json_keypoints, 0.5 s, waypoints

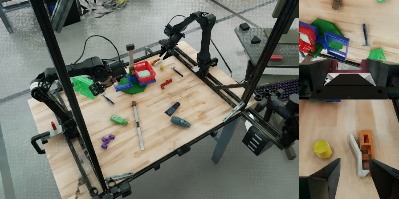R 258 -300 54, -3 70 -71, 100 1 -3, 35. L 39 185 213, 47 -31 -83, 4 95 -32, 66. Camera -791 462 1036, 57 -36 -74, -53 -85 0
{"right": {"points": [261.0, -383.8, 139.9, 230.3, -299.8, 55.3, 285.6, -299.4, 53.6]}, "left": {"points": [-17.2, 221.3, 312.1, 41.1, 225.2, 198.8, 37.2, 144.1, 226.6]}}

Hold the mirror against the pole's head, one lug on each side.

{"right": {"points": [163.4, -273.3, 226.9, 119.4, -200.6, 137.8, 174.3, -197.6, 130.4]}, "left": {"points": [-43.8, 224.5, 267.1, 30.4, 212.6, 171.0, 11.3, 172.5, 171.4]}}
